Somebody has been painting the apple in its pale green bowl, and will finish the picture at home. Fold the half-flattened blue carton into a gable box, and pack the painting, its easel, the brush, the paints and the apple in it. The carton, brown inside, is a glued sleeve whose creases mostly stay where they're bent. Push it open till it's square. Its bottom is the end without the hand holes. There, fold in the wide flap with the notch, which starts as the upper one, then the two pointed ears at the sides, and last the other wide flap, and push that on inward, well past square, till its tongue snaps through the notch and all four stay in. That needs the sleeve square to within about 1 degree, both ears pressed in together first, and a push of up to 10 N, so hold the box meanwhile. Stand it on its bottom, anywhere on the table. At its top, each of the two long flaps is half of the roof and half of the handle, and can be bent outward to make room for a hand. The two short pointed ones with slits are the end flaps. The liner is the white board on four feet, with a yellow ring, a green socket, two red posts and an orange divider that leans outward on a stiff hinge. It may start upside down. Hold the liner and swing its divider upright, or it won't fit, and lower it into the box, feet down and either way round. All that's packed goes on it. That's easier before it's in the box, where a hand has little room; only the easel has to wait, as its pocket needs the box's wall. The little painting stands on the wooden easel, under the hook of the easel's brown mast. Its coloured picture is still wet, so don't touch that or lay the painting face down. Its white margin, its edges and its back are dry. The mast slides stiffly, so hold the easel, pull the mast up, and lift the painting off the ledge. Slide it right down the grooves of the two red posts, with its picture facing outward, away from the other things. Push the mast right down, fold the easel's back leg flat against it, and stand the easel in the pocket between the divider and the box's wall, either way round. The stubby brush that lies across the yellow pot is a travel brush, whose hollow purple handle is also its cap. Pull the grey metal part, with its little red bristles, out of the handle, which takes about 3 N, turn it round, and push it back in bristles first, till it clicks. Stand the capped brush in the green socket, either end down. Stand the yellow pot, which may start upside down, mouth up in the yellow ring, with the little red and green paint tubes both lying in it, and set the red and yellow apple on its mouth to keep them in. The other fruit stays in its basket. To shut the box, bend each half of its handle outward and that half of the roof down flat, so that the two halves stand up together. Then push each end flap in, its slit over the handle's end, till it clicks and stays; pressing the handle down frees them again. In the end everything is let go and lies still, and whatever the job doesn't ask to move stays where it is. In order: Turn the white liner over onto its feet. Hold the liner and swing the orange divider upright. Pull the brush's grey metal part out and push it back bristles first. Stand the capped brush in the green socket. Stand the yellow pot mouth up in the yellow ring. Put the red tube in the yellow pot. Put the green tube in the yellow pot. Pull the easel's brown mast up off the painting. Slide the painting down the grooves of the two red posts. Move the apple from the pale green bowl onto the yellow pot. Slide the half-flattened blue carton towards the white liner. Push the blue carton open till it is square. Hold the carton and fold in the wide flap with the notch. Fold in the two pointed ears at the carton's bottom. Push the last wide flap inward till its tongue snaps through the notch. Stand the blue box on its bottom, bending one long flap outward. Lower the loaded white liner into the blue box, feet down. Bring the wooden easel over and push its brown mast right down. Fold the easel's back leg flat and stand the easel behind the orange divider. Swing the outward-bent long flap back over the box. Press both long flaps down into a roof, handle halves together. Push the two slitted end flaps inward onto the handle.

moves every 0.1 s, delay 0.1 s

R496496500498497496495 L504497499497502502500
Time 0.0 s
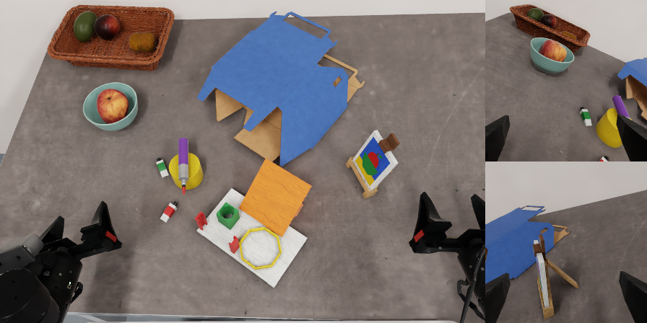C559 R574636317491519598596526504088 L425643317499526597592462511088

R492492500495494493495 L507495499494505505500
R486485500492490486490 L512490499490509509500
R482483500490486482493 L517487499487513512500
R477480503488482477490 L523485501484518515500
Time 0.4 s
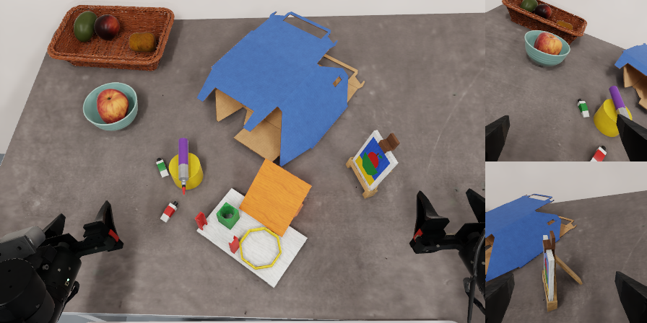C559 R569631317483530594598513513078 L429639317506537593596471505088

R473480505486478473493 L525486503482521516500
R468480510486474471490 L530487507480524518500
R466483512487472470493 L533487509479527519500
R462488515488469471490 L531492511482526517500
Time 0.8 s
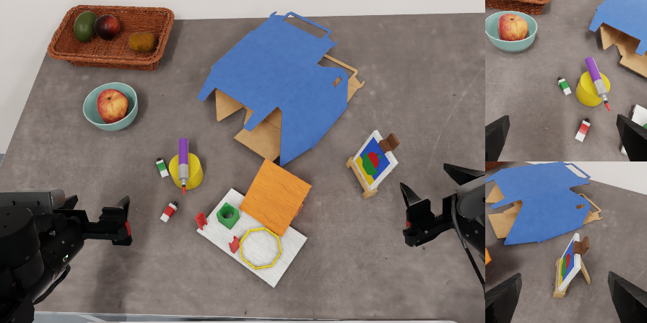C559 R557622322470554579589485544066 L440633320521561576598490482088

R460492516488467471493 L528496510484524514500
R456498516489466473490 L522500507488519511500
R454502515490464474493 L518500506491515508500
R451509513491463476491 L510501502495509505500
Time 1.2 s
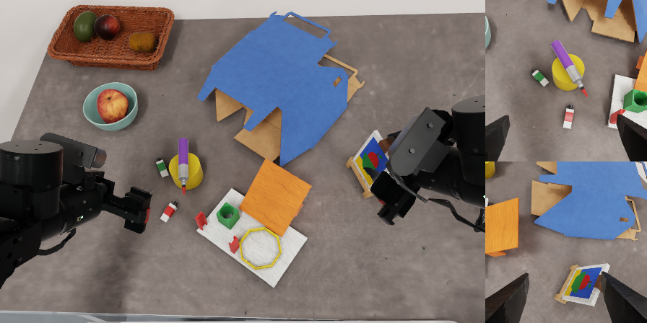C559 R539619330464575555553468579054 L448631324527576559591499459088

R449513512491462477494 L505501500498504502500
R447520508491461479495 L502500498
R446525504491461480500 L501500500
R446533498490460481500
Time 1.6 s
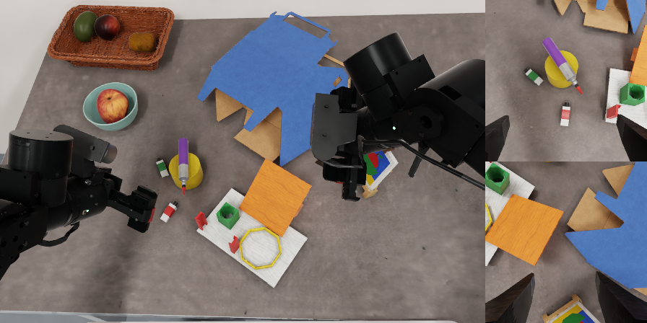C559 R517625335466590529501470595048 L449631324528577557590500456088

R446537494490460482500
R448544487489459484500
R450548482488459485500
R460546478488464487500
